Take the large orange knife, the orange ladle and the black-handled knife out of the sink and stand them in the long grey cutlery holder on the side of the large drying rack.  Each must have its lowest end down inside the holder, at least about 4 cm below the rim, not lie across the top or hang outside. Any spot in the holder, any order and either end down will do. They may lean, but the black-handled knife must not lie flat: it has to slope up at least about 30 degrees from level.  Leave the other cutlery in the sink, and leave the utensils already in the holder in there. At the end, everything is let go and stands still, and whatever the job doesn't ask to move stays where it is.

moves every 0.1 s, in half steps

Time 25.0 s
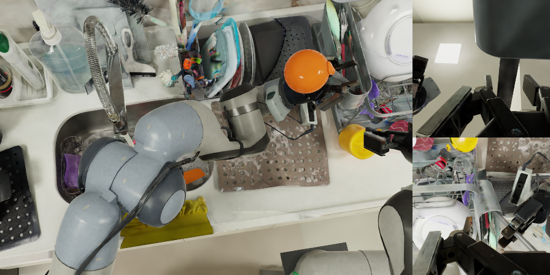C572 R597700323491583555401499485088e590685173 L589709359574433501493494600044e467686290

L443550489488498510500
L418566482481498517500
L392574469471498525500e451408466
L376572454463498534500e445380447
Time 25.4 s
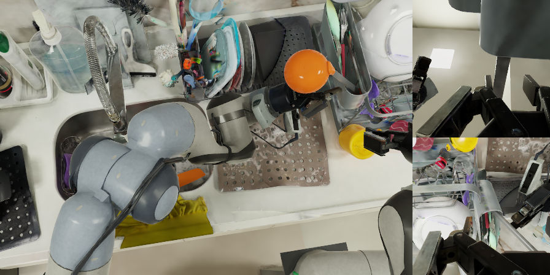C572 R597700323491583555401499485088e590685173 L580720359579439508493503600044e463683289

L370558445456498538500
L367542438453498542500
L366526434451496544500
L363514431451496545500
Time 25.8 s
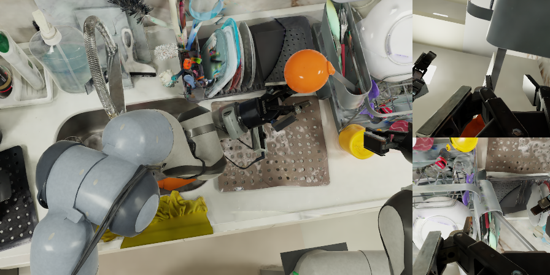C572 R597700323491583555401499485088e590685173 L563729353588456519491524597044e456667281

R477514502494504501460 L357494430453494546500
R454528505489506504460 L351476429454494546500
R419548509480512506460 L343452425456492547540
R394562512474516509468 L336436422458494547540
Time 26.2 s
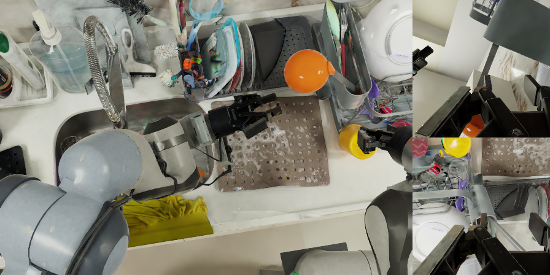C572 R590704323491585552401497489051e589684173 L544728347594482529482544588052e447649260

R371574514468518510484 L331428417460494547540
R357582515463520511492 L326424418462494548529
R349584512463520513500 L322434419463490546515
R344586509463520513500 L322444421465488544500
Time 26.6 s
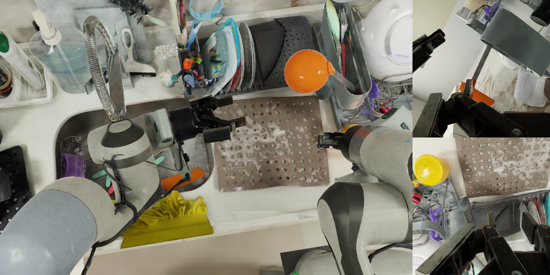C572 R574715323492591541400492499038e588678176 L524719340595507531470554579088e440638231

R343586500465520512500 L321458425465486542500
R343588492467522512500 L322470429466486540500
R344590486469522512500 L321480435464484540500
R345592480471522513500 L322488441464482538500
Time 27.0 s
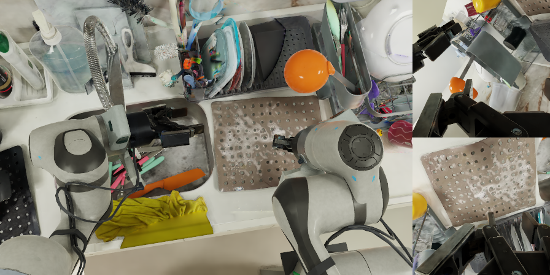C572 R551730320491596527402486515038e588666186 L495714331588536532452561563088e437640203

R347598479469522514500 L321496447467480536500
R348604477466524516500 L325498448467480534500
R349614481462524517500 L327502446465480532500
R350620484460524519500 L327504444465480532500e529522453
